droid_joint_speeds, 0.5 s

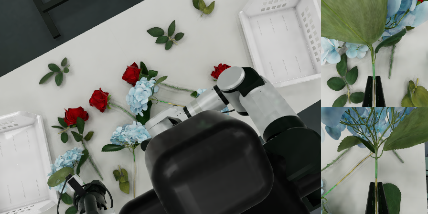R joints -65 -23 89 -92 -44 97 90, 202 -110 73, 3 -43 -90, -100 -10 1, 3. L joints 26 19 -6 -117 0 43 63, 160 313 56, 46 12 -88, 24 -97 -1, 3. Camera 143 25 1175, 14 -8 -99, -46 -89 0

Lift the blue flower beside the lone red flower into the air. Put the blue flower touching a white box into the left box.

[-0.36, -0.42, -0.17, -0.98, -0.22, 0.15, 0.11, 1.00, 0.01, 0.23, 0.09, -0.60, 0.24, 0.69, -0.09, 1.00]
